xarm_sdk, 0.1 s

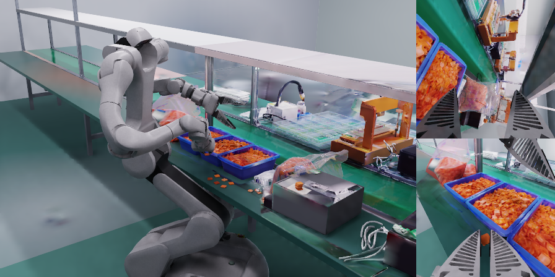R 248 146 99, -17 78 -61, 97 22 2, 19. L 371 246 257, 94 -3 -34, 34 1 94, 119. Camera 908 -1672 869, -32 88 -34, 94 34 0
right.set_servo_cartesian([248.4, 146.0, 98.5, 178.4, -52.5, 104.2])
right.set_gripper_position(133)
left.set_servo_cartesian([370.8, 246.1, 257.4, 110.1, 1.0, 88.3])
left.set_gripper_position(842)

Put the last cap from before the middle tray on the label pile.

right.set_servo_cartesian([302.9, 98.7, 113.6, 180.2, -52.1, 89.7])
right.set_gripper_position(119)
